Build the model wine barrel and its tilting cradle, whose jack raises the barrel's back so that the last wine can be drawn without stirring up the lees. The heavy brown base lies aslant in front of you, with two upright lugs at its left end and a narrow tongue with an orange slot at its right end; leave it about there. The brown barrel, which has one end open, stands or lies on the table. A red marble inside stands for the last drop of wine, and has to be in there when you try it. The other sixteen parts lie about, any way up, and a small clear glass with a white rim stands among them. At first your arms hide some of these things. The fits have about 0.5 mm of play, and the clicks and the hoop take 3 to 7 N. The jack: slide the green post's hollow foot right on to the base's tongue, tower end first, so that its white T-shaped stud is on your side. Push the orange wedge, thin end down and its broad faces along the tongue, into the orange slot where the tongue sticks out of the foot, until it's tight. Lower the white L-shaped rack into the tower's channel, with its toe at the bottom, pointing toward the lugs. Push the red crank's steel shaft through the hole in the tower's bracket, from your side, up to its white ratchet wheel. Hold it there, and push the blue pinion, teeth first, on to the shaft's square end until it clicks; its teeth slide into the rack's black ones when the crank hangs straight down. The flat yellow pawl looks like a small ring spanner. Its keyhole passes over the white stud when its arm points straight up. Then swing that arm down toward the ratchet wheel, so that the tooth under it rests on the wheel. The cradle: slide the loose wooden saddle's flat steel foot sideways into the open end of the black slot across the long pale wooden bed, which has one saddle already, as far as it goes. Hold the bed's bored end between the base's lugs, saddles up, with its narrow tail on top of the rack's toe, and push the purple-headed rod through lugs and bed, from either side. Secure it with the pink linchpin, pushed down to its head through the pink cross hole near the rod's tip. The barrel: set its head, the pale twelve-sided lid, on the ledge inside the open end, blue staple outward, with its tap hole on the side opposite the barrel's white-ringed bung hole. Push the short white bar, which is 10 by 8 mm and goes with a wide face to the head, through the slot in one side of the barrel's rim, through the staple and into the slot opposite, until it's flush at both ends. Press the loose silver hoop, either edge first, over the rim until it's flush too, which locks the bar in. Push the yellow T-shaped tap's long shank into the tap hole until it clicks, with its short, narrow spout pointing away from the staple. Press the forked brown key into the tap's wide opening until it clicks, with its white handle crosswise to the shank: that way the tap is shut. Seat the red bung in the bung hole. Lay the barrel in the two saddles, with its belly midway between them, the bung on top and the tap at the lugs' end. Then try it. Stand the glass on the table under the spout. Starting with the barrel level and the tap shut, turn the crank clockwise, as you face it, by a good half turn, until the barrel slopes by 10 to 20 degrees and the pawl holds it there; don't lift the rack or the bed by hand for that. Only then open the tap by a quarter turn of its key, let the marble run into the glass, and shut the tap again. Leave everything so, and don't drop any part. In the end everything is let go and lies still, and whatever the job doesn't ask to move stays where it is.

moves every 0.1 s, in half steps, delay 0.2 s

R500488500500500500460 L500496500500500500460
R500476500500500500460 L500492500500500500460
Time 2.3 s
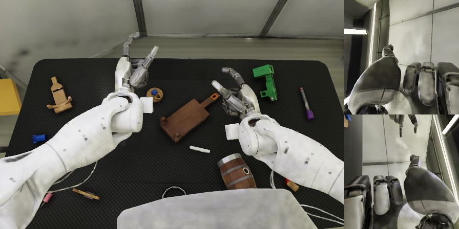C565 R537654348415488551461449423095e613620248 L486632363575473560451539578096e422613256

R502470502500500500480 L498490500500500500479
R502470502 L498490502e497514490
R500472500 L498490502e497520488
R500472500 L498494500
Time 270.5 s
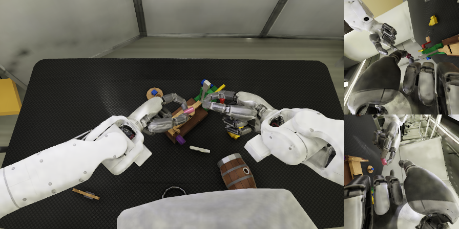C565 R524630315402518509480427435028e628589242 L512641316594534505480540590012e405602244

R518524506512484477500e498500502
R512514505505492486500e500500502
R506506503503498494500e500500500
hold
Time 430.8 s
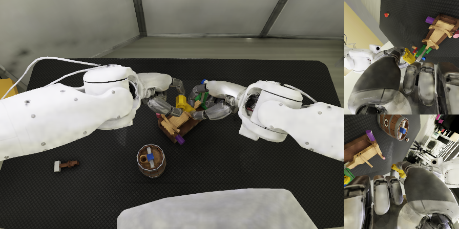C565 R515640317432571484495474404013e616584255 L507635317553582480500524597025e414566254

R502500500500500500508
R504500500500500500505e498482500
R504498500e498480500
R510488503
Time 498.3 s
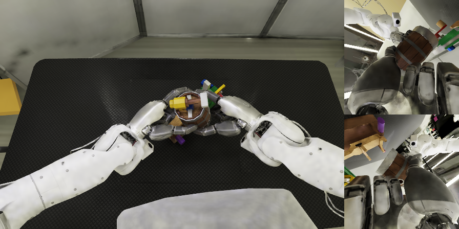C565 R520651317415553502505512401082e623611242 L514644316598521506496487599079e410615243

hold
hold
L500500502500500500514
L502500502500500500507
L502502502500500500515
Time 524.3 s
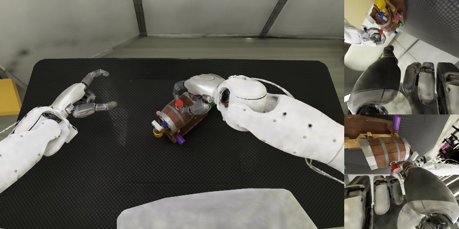C565 R507654328451587493519503402018e606604261 L453658340582549529468498595093e400602235

R500506500
R500506500
R500508500
R500508500
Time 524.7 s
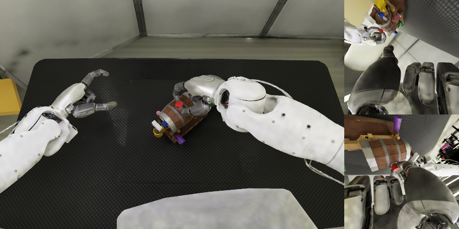C565 R507656328450587493519503402018e605605261 L453658340582549529468498595093e400602235

R500506500
hold
hold
R500500500
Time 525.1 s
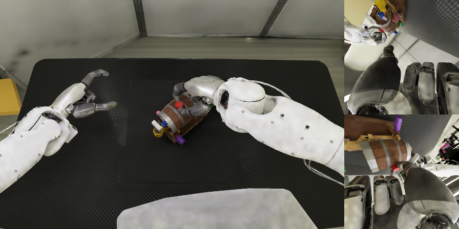C565 R507656328450586494519504402018e605605261 L453658340582549529468498595093e400602235

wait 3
R500502500500500500514
R500502502500500500508
R502502502500500500514
R502500500500500500508
R504500500500500500505
R504500500
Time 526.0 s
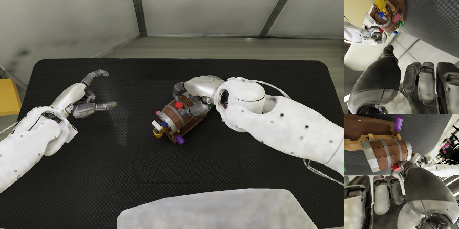C565 R507656329450587494519503402025e605605261 L453658340582549529468498595093e400602235

R508492501
R512484501
R518472504500500500507
R522464504500500500507
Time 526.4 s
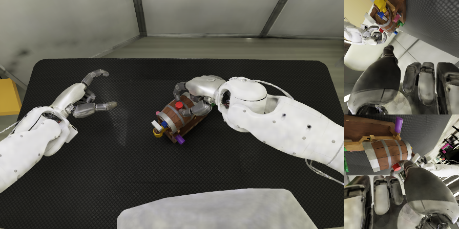C565 R508656328451587493519503402029e606605260 L453658340582549529468498595093e400602235

R514428503
R504398500
R502434502
R502484502
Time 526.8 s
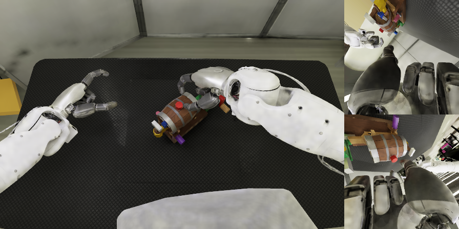C565 R512644329451587493519503402035e609600259 L453658340582549529468498595093e400602235

hold
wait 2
R512506505497502508500e507508493
R541520518490512525500e524528474
R587536536486524543500e545548450
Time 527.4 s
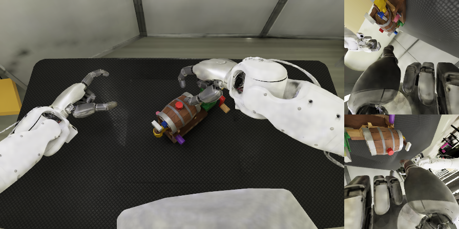C565 R512639329450586493519503402035e611599258 L453658340582549529468498595093e400602235

R638552546487536551500e559558427
R685564544494544550500e564552409
R716568531502548540500e561538403
R720560511510546527500e552520408
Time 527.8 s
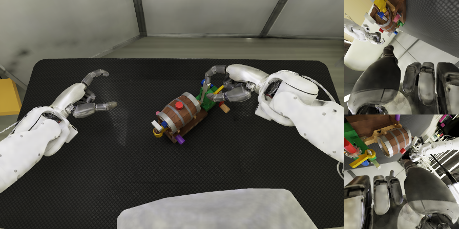C565 R534647337424565500498498400035e620607247 L453658340582549529468498595093e400602235

R687544494511536515500e539506425
R619526490507522507500e522500456
R545510496504508500500e508498483
R506500501
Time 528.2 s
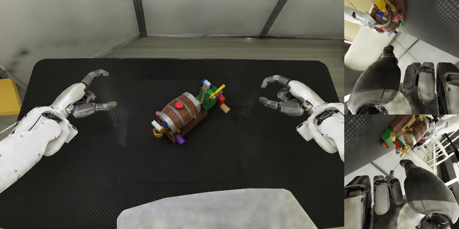C565 R575657339417549527470501405035e629612231 L453658340582549529468498595093e400602235

hold
hold
hold
L500452500500500500474
L500406500500500500474
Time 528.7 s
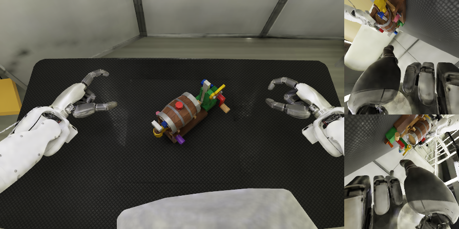C565 R578658339418549529468502405035e630612229 L453658340582549529468498595093e400602235

L496434504500500500489
L498484502
hold
hold
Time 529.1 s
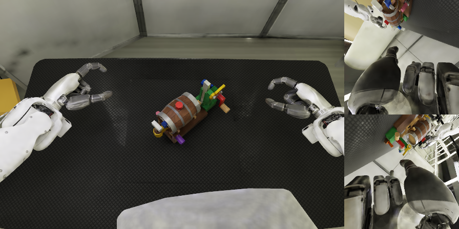C565 R578658339418549529468502405035e630612229 L453646340582549528469498595067e397597232

hold
L540502483500512502500e503500506
L636508436499544508500e512498525
L728514367499582514500e524496546
L754514307502602520500e531490557
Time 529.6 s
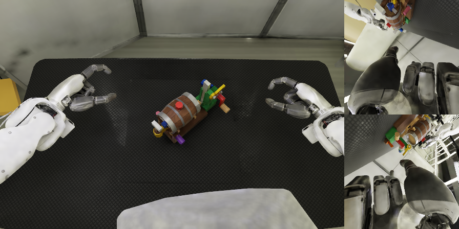C565 R578658339418549529468503405035e630612229 L461647336584551521477498597067e398597234

L712514276506604525500e535482557
L643514294506588523500e532480549
L572510366505556514500e521486532
L523504448501522506500e509494513
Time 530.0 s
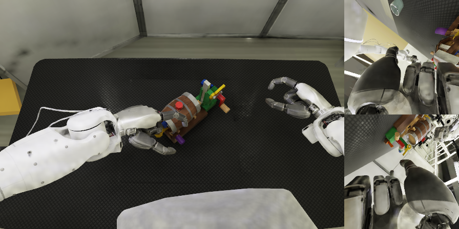C565 R578658339418549529468503405035e630612229 L507650295569564465546498589067e403594244

L503500490
hold
hold
hold
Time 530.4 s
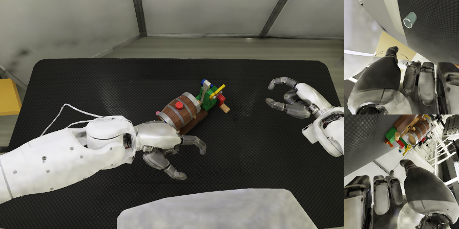C565 R578658339418549529468503405035e630612229 L513651284559567455561500579067e407594248

L515542485502508502500e517520516
L549634440503526506500e558566543
L578690386503542506500e592606552
L568648386502538502500e581592533
L533558445500518498500e537542511
L509510491
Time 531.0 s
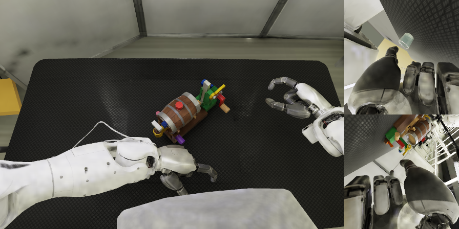C565 R578658339418549529468503405035e630612229 L522676272548571448573500568067e416605255

hold
hold
hold
hold
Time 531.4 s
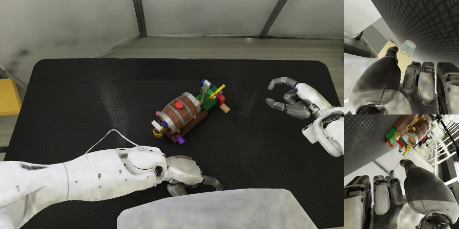C565 R578658339418549529468503405035e630612229 L526683265544571444578500562067e421611256

L505506492500500500495
L511512487500500500495
L514516483
L513516485
L511516487
L509514489
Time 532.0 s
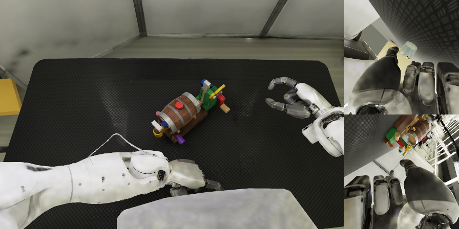C565 R578658339418549529468503405035e630612229 L528685262544570444579500562064e423612256

L507510491500500500494
L505506494500500500494
L504502496500500500490
L504500498500500500493
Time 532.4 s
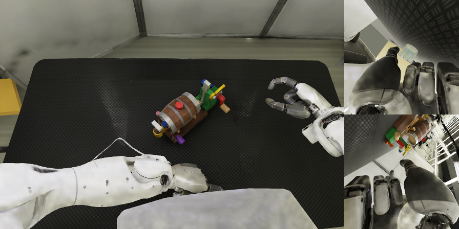C565 R578658339418549529468503405035e630612229 L530688260544570444579500562061e424614256

L502500498500500500491
L502498498500500500494
L502498498500500500460
L498500498500500500460
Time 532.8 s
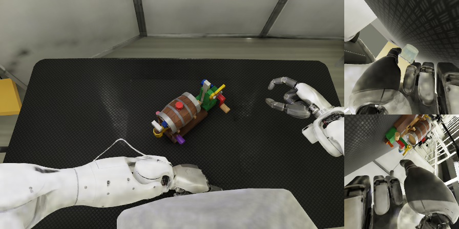C565 R578658339418549529468503405035e630612229 L530688260544570444579499562046e424615256

L498500500500500500460
L500500500500500500460
L500490500
L500480500
L500440502
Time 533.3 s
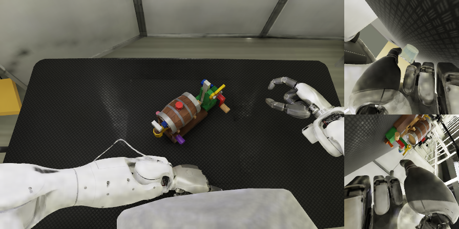C565 R578658339418549529468503405035e630612229 L530687259544570444579499561046e424614256

L500404502
L498438504
L498486502
hold
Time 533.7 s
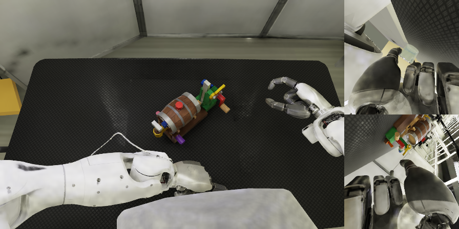C565 R578658339418549529468503405035e630612229 L531675259544570444579499561045e420609256

hold
L493502511498492500490e491500493
L470504542496472498490e468500473
L437506577497446494490e440498447
L397512601497426494490e422492423
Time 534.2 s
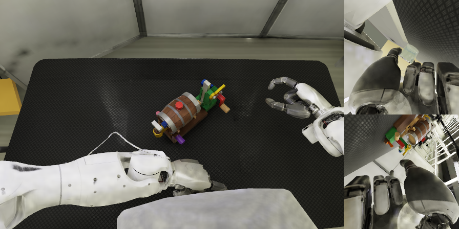C565 R578658339418549529468503405035e630612229 L529674262548569446575499566045e417607254

L358516610494414497490e420482407
L330518602496412502490e426472401
L324516581500420504490e440466408
L344512557499438506490e458468426
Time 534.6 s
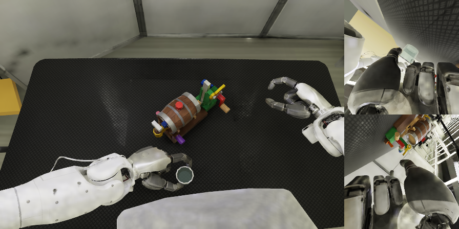C565 R578658339418549529468503405035e630612229 L510675280570566473537500593045e404606241

L399506529499462506490e476478454
L461502509500484502490e492490481
L494500501
hold
